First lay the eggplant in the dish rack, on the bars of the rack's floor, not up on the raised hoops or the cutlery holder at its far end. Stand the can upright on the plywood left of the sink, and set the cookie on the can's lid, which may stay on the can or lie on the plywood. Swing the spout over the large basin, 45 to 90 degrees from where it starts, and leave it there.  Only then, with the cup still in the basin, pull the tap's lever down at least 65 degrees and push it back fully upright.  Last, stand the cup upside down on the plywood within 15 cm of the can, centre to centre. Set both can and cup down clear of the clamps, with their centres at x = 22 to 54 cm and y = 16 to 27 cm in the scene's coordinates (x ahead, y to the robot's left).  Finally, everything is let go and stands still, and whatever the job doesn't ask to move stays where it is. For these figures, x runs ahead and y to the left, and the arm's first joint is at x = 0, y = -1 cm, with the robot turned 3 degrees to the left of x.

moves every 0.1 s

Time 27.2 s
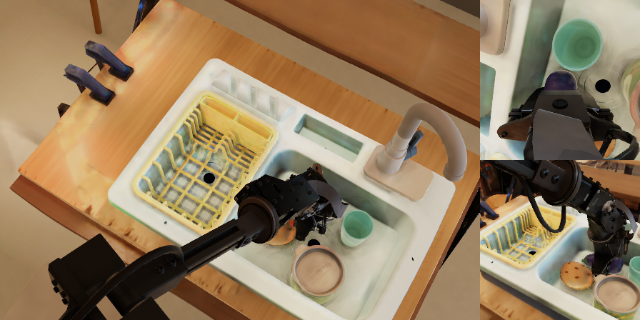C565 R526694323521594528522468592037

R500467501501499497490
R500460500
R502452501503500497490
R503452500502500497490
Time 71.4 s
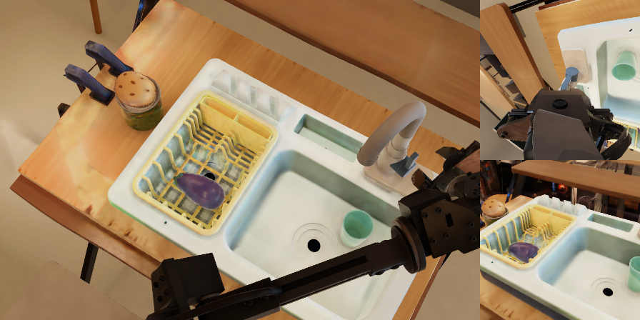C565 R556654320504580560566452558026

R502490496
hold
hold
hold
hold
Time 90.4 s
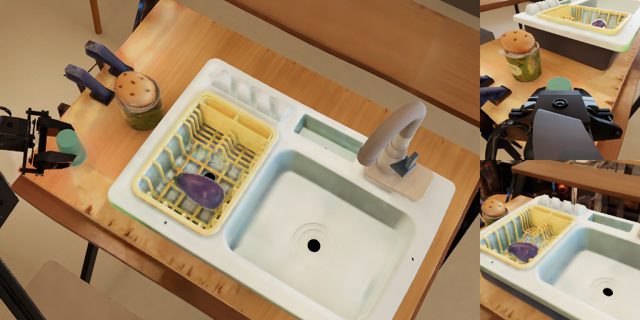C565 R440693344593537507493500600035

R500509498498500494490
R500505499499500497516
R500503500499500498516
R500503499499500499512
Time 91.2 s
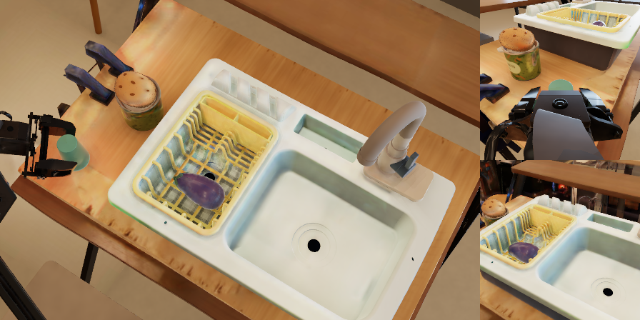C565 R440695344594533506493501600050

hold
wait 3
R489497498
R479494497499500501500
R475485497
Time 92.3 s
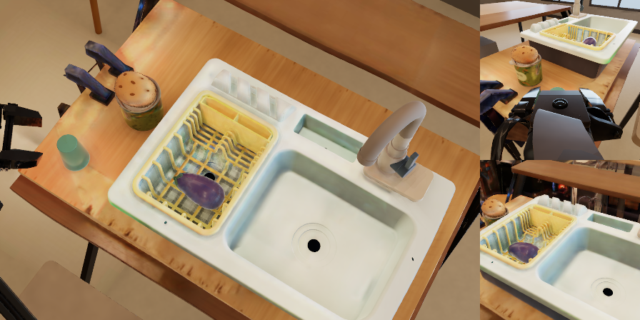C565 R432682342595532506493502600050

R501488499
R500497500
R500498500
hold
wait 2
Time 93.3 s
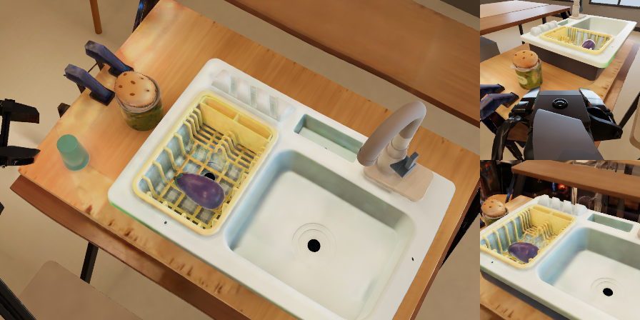C565 R432680342594533506493501600050

hold
hold
hold
hold
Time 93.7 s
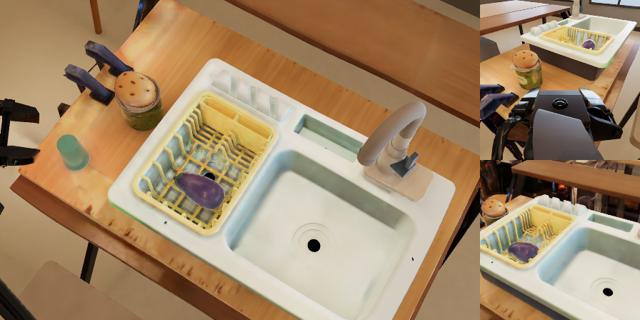C565 R432680342594533507493501600050

hold
hold
hold
hold
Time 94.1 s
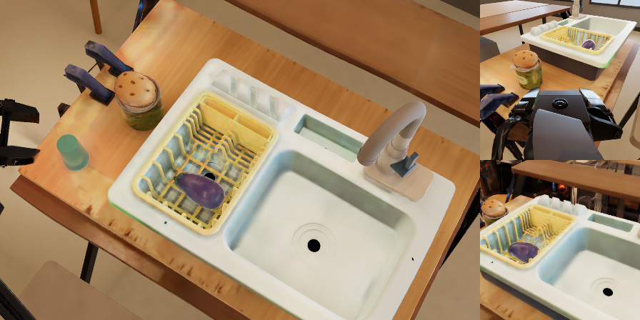C565 R432680342594533507493501600050

done
